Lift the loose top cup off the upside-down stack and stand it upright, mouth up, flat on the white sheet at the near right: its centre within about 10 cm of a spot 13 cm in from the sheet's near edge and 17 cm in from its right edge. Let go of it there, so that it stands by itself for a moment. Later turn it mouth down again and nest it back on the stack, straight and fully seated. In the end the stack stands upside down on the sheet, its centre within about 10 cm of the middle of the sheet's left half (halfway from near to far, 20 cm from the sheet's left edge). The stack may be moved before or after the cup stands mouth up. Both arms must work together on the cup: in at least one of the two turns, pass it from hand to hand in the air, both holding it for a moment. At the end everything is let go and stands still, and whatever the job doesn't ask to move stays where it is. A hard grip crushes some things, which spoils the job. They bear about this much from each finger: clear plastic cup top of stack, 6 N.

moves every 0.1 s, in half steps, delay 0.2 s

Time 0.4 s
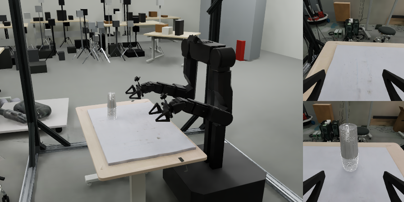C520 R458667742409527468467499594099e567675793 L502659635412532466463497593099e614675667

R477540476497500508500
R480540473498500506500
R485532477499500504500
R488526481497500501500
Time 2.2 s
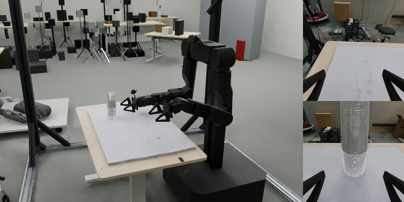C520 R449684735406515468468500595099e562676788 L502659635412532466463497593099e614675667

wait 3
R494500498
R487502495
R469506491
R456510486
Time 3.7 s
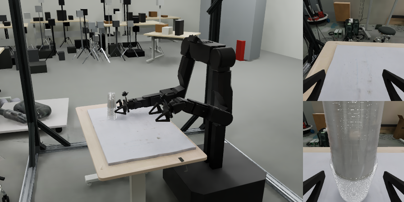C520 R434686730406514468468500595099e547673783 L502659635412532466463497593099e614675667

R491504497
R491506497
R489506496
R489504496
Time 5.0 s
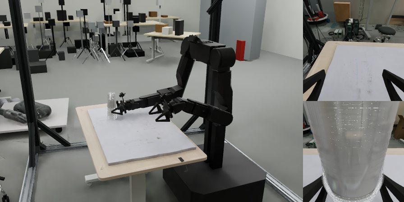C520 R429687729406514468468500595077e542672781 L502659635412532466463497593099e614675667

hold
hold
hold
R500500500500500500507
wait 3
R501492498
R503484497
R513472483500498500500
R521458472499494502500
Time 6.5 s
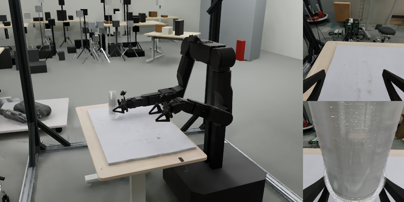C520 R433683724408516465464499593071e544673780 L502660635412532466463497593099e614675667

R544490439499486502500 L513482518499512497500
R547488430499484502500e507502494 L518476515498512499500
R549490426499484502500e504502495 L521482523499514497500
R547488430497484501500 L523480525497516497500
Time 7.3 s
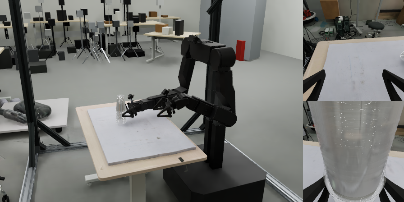C520 R450683700417517448447500585071e548674777 L507655641409537481478498598099e619673661

R548490433499484504500e493498491 L521476529499518497500
R551492431499484502500e490498492 L519480528499518497500
R549494431499482502500 L520484527497516497500
R540492438497486501500 L516486521496512499500
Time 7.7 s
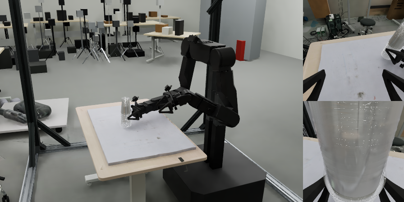C520 R458683689422516440439500579071e549674774 L510651646409540490489499599099e621672656

R541492434498486499500 L513490518498508499500
R547490424498482499500e483494477 L509494516501508498500
R544490427499484502500e478492479 L508496514
R538488431499484504500 L506498507
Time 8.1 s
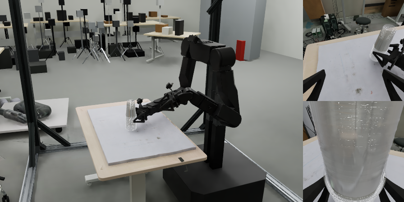C520 R469683675430516431430500571071e548674771 L512649649409541497497500600099e623670653

R537488435499484502500 L504498506
R541492430497484501500 L504500506
R538492433497486503500 L504500506
R529496445499490502500e473488475 L504500508
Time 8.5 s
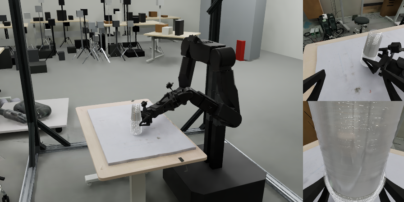C520 R477683663437516424423500564071e546673767 L513648650409542498498500600099e623670652

R518494462499494502500e468488488 L502500505
R514496469500492504500 L500500504
R504506482
R504512484
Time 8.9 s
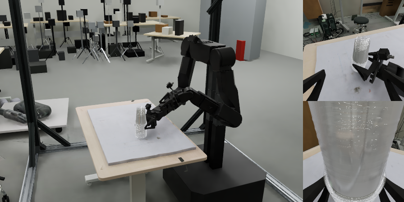C520 R484683653443515419419501558071e543671762 L513648650409542499499500600099e623670652

R507508481
R508496479e477490492
R507500481e472490494
R505504487503494503500
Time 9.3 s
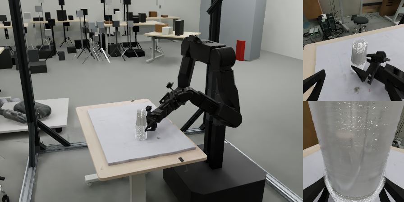C520 R484687652442515420419500558071e543671761 L513648651409542499499500600099e623670652

R496514500
R490510503
R491512501
R493510502
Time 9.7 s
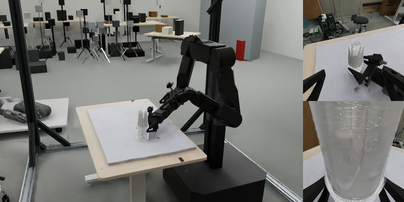C520 R487687649444514419418500557071e540670760 L513648651409542499499500600099e623670652

R495508502e480492503
R496506500e480492503
R497506501
R497506503
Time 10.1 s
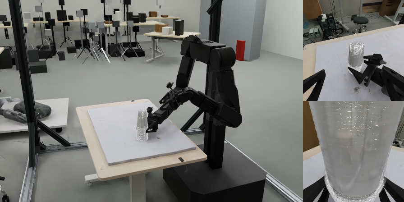C520 R486687649443514419418501558071e539669760 L513648651409542499499500600099e623670652

R495506502
R495506502
R497506503
R497506503
R497506503
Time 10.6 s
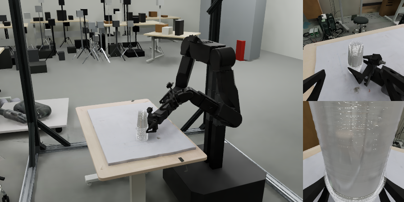C520 R486687649443514419418500557071e538669760 L513648651409542499499500600099e623670652

R497504503
R499504504
R499506504
R499504504
R499504504
R499504504
R499504504
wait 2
R499502502500500500530
R499502502500500500530
R503494497497500501518
R509480486494498500500
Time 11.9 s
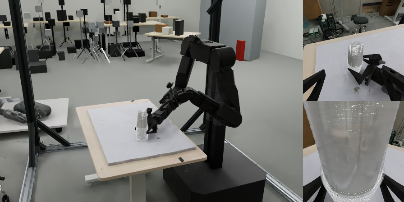C520 R485690650443516419418499557089e537669761 L513648651409542499499500600099e623670652

R509484488
R508488490
R508490490
R507492494
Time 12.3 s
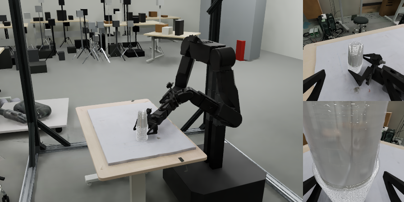C520 R485690651443516419418499558099e537669761 L513648651409542499499500600099e623670652

R506494500
R516494519
R525494535
R532494557e515514563 L498502499
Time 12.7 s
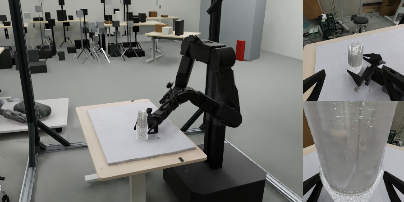C520 R485689650444515419418500557099e537669761 L513648651409542499499500600099e623670652

R531496571e515514576 L494504500
R527490555 L493504502
R519480552492502499500 L478510502500500500486
R512472560489502496500 L463516503500498500486
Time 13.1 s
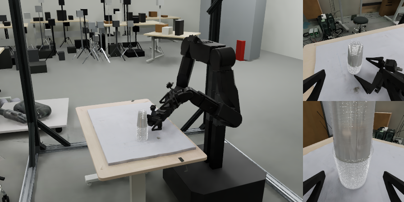C520 R492687659444516419418501557099e541672771 L513648651409542499499500600099e623670652

R506478564491504495500 L461520503503498499493
R493476572489506496500 L458520504
R491466569484506492500 L455522500
R488466572486506493500 L452524502
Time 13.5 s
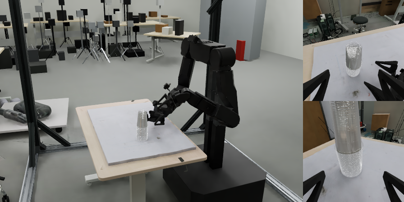C520 R496684668443512419419506558099e546673780 L509650652409542499500500600084e620671653

R489480547492504497500 L467516503
R492482538492504499500 L480512501
R492480538491502497500 L484506498
R492486546493504495500 L481506499
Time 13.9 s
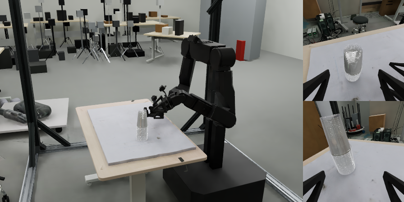C520 R495678679441508420421518559099e550673790 L503654653409542499499500600084e615672654

R489490541496504499500 L481504499
R495490530494502498500 L483506500
R495492526 L485504501
R493496525498502499500 L487504500
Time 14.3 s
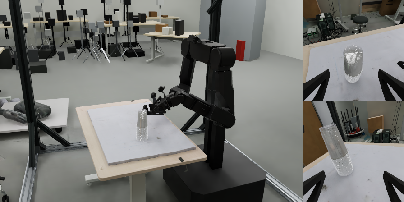C520 R494675685440505420423524559099e552673795 L502654653409542499499500600084e614672654

R494496523499502497500 L490502498
R495496524499502497500 L490502498
R495494524498502499500 L490500498
R494498521 L490500498
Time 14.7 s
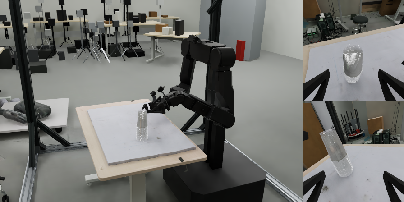C520 R494673688440503420424527559099e552673797 L501655653409542499499500600084e614672654

R495500513 L494500500
R494502511
R495502509
R495504509
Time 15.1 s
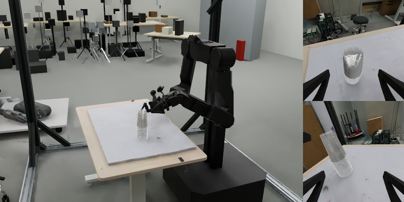C520 R494672689439502420424528559099e553672799 L500655653409542499499500600084e613672654

R495504509
R497504509
R497504508
R499502504
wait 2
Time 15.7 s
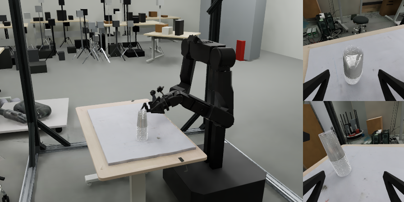C520 R493672690439503421424527559099e553672799 L500655653409542499499499600084e612672654

L492504499500500500490
L484508498500500500490
L467516498500500500494
L460520500
L468518501
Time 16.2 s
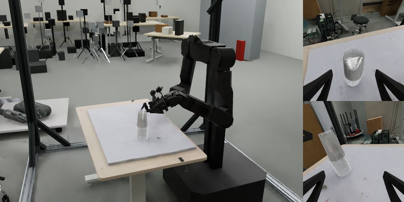C520 R493672690439503421424527559099e553672799 L498655652409542499499500600074e611672654

L474516501
L477514498
L478512501
L483510500
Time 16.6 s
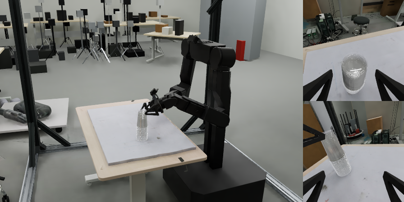C520 R493672690439503421424527559099e553672799 L491658652409541499498500600074e606672655

L485510501
L489506500
L489508500
L487506500
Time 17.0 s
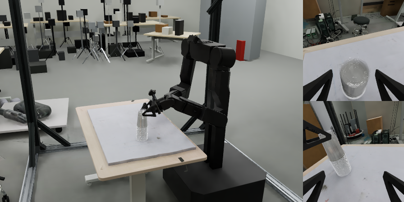C520 R493672690439503421424527559099e553672799 L487660652409542499498500600074e602672654

L485508499
L491504501500502500483
L497504501501500498483
L502500501500500500492
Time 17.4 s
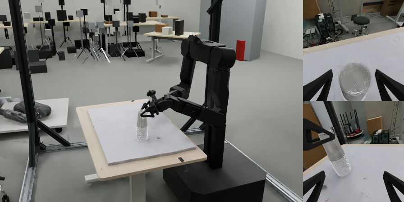C520 R493672690439503421424527559099e553672799 L485661652409542499499500600070e601672654

hold
hold
hold
L502500501500500500495
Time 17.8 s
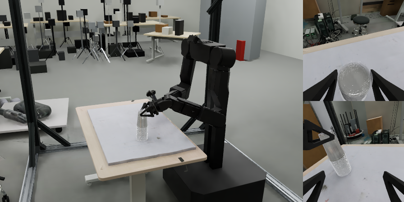C520 R493672690439503421424527559099e553672799 L485661652409542499499500600056e600672654

L503500499500500500495
hold
hold
hold
hold
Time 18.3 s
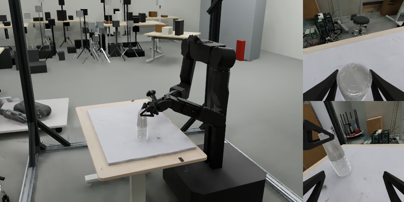C520 R493672690439503421424527559099e553672799 L485661652409542499499500600052e600672654

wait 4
L500496500
L500492500
L498480499
L498468499
L496448499
L494432500
L494422500500500506500
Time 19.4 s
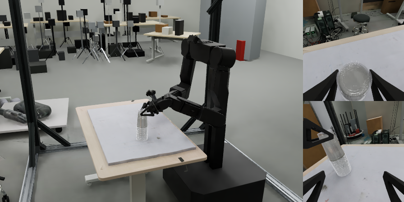C520 R493672690439503421424527559099e553672799 L485660652410545499499500600052e599672654

L493418502500500506500
L494412504502502507500
L493408506504502508500
R499496504496502499500 L493422514511500510500
